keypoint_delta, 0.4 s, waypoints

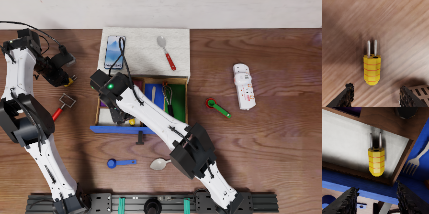R -108 750 222, 0 100 0, 94 0 33, 38. L -395 802 396, 12 99 10, 72 -2 -70, 45. Camera 866, 1 95 32, 100 -1 0

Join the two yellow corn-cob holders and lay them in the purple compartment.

R500500500504500502496500499 L500545500495501507501499501
